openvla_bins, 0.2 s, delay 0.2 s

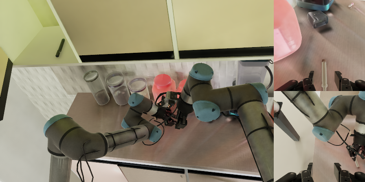R 179 136 1021, -13 65 75, 13 -74 66, 46. L 223 168 1353, 77 41 49, 7 71 -70, 45. Camera 1160, -23 -67 -71

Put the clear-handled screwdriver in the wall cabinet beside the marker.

128 128 128 128 128 128 134 129 130 131 128 128 128 134
